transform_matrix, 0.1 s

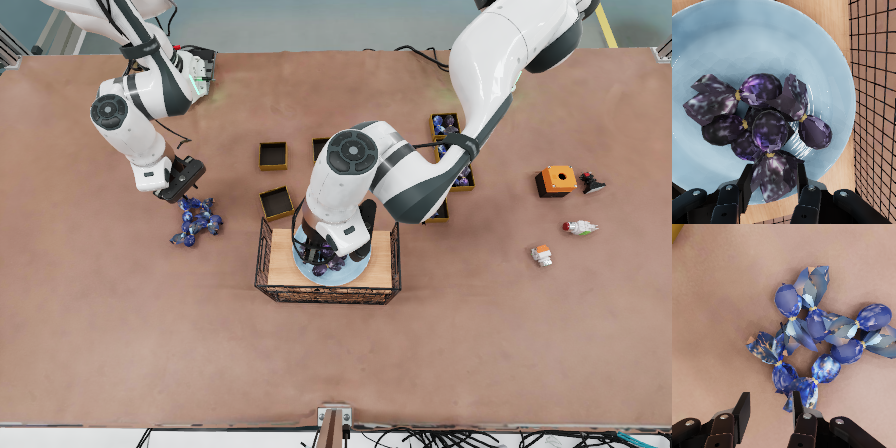R 401 -408 76, 0 0 -100, 82 -57 0, 39. L 609 -42 207, 10 -24 -97, 97 -19 15, 40. Camera 825 29 934, -35 -2 -94, 0 100 -2
right matrix: 0.572 0.820 -0.001 0.401 0.820 -0.572 -0.003 -0.408 -0.003 0.000 -1.000 0.076; gripper: 0.039
left matrix: 0.216 0.971 0.100 0.609 0.952 -0.188 -0.241 -0.042 -0.215 0.147 -0.965 0.207; gripper: 0.040

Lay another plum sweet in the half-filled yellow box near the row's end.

right matrix: 0.573 0.820 -0.002 0.415 0.820 -0.573 -0.003 -0.389 -0.003 0.000 -1.000 0.051
left matrix: 0.229 0.970 0.079 0.604 0.942 -0.200 -0.270 -0.047 -0.246 0.136 -0.960 0.195
